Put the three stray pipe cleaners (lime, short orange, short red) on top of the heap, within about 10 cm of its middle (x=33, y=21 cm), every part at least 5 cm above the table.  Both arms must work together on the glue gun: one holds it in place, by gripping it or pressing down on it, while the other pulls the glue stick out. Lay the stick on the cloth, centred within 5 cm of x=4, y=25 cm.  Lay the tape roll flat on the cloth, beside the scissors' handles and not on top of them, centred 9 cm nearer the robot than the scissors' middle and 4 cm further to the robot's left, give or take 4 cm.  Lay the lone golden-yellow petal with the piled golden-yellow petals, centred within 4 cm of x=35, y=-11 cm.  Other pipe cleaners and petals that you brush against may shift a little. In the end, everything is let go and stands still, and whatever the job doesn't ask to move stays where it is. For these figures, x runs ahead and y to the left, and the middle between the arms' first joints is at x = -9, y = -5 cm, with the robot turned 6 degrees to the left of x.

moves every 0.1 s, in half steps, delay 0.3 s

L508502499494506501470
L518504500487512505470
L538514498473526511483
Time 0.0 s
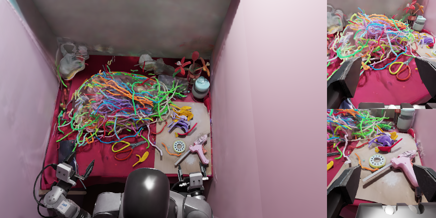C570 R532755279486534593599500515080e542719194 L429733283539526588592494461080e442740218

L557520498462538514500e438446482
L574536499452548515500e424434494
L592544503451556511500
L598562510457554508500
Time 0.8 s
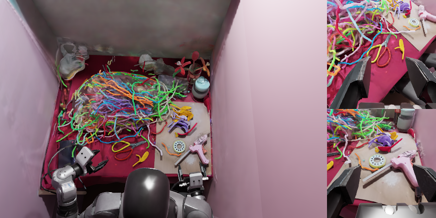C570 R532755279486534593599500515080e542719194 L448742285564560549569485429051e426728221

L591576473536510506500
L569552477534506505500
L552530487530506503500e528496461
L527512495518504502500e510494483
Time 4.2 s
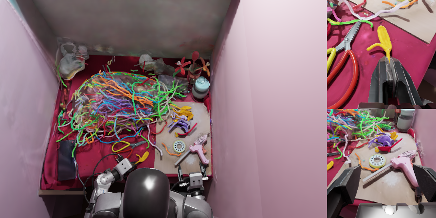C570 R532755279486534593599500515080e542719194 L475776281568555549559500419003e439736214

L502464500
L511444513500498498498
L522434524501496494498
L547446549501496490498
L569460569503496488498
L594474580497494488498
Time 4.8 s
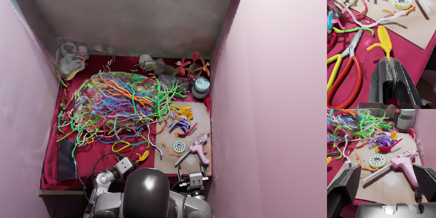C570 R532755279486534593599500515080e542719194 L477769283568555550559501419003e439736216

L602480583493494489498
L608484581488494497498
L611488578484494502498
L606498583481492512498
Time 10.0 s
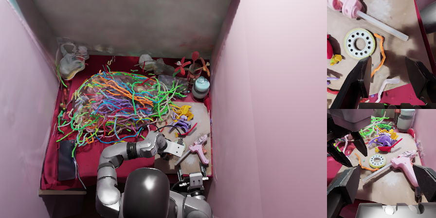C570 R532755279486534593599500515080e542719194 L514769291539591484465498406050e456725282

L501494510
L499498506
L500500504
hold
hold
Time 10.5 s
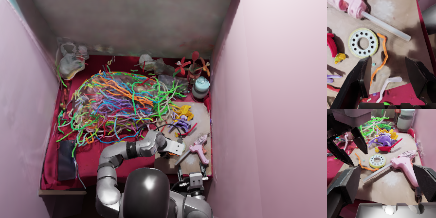C570 R532755279486534593599500515080e542719194 L514768292540590485467499406050e456725282

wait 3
L502516498498498498473
L504532498498498498473
L506544499500498498485
L506546497
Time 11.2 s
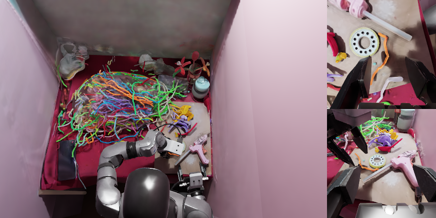C570 R532755279486534593599500515080e542719194 L514768293540590485467499406050e456725282

L503540494
L501534494
L501520494
L503512492
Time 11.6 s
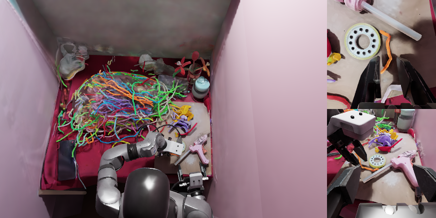C570 R532755279486534593599500515080e542719194 L514775293542590487470500405024e456728280

L503506492
L501506492
L501504492
L501504492
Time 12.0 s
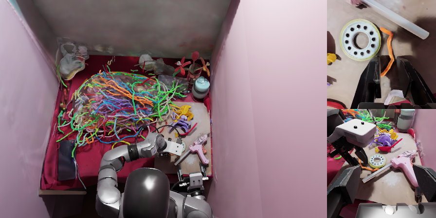C570 R532755279486534593599500515080e542719194 L514777293542590487470500405024e457730279

L499504494
L499504494
L499504492498500502476
L497504490498500502476
L494504495498498502490
L494502497
L496486496
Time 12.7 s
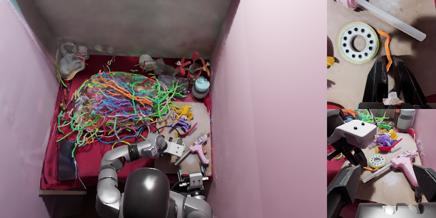C570 R532755279486534593599500515080e542719194 L515777292542590486468500405007e457730279

L496468498
L487436511496496500497
L477412528496490498497
L453406551490480497497
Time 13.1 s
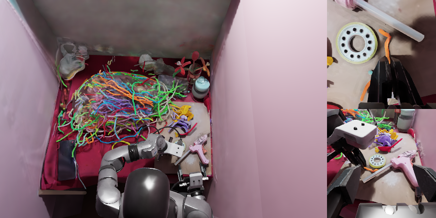C570 R532755279486534593599500515080e542719194 L515777292541590486469499405004e457729279

L435412568486474497497
L423414583484466494497
L423414587487462493497
L420414590491456489497
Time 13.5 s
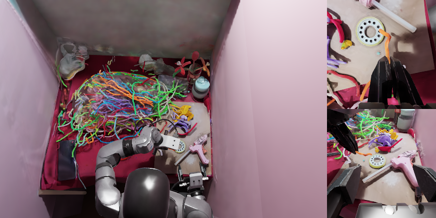C570 R532755279486534593599500515080e542719194 L508764298540590487476496403004e452723283

L418414592495450487497
L414416594500442482497
L412416594504436480497
L408424595510428479497
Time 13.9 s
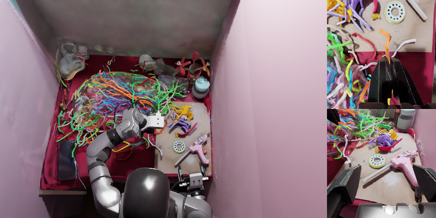C570 R532755279486534593599500515080e542719194 L493751313544589491500490400004e445714284

L404430597516422480497
L402444597520418482497e481478492
L400452596522418484497e490484497
L405466589523420488497
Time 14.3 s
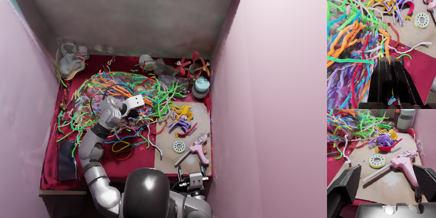C570 R532755279486534593599500515080e542719194 L476740329551585513538491408004e440708283

L407474583523422490497
L427490563519438492497
L437504548515450495497
L459518528510470497497
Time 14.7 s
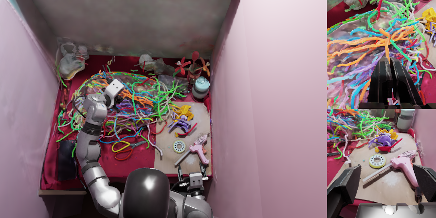C570 R532755279486534593599500515080e542719194 L460735345542578546576498436004e439707283

L476524518506484499497
L489510511506494501497
L495496508
L495488506
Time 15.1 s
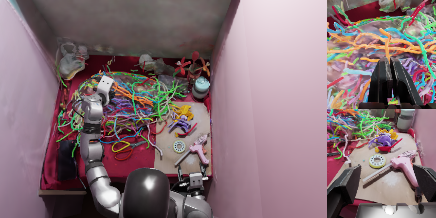C570 R532755279486534593599500515080e542719194 L452738352530574560590499457004e440710283

L498486504
L500486504
L498486504
L498490504
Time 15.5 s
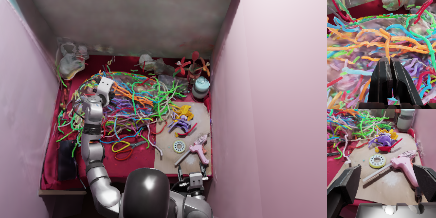C570 R532755279486534593599500515080e542719194 L450741353528574561592499460003e441712283

L498492504
L498492502
L500494502
hold
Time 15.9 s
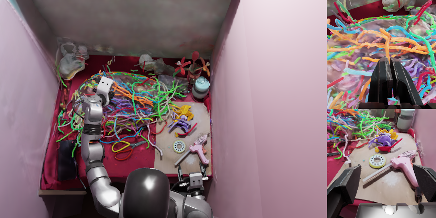C570 R532755279486534593599500515080e542719194 L450740353528573562591500460003e441711283

hold
hold
hold
L498502500500500500540
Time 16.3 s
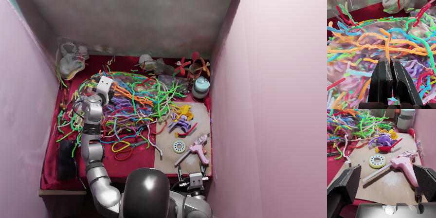C570 R532755279486534593599500515080e542719194 L450739353528573563591500460003e441711283

L500500500500500500540
L498484496500500500536
L497468492500502500517
L514468481504510500506
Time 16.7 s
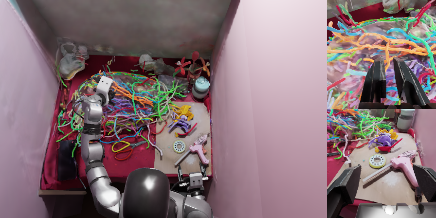C570 R532755279486534593599500515080e542719194 L450739353528573563591500460023e440711283

L533482471508518501500
L570494445514538503500
L596494425520554504500
L620496412515566508500
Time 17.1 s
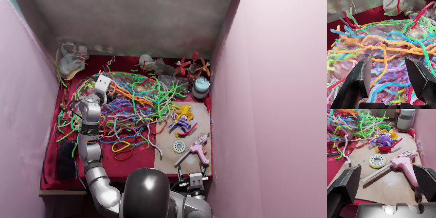C570 R532755279486534593599500515080e542719194 L450735352528572564591502458050e439710282

L630498409509570511500
L625530412500562516500
L617566413494554519500
L606596424492540519500
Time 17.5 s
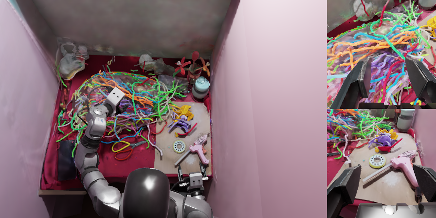C570 R532755279486534593599500515080e542719194 L466734340544568559573511433050e435718277

L595612433494530518500
L578618446498518516500
L567614457503512514500
L551586469505508511500
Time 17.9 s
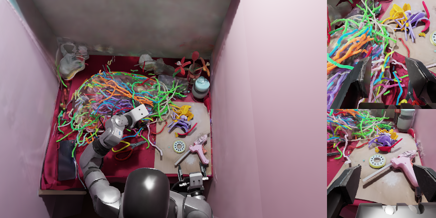C570 R532755279486534593599500515080e542719194 L487745325553574541546516413050e438722277

L534564479503504508500
L515536489
L507520493
L502510496
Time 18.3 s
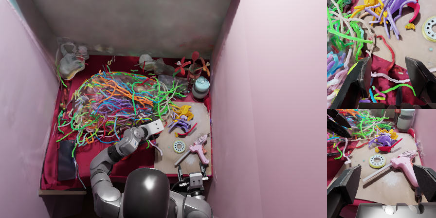C570 R532755279486534593599500515080e542719194 L498763318550578538538520410050e445731274

L503508494
L503508494
L503506494
L502504496
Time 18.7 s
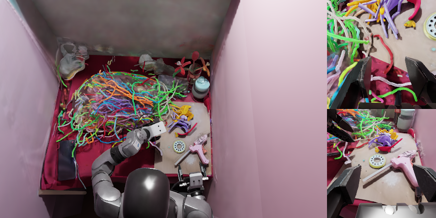C570 R532755279486534593599500515080e542719194 L499765317548579538537521410050e446733273

hold
hold
hold
hold
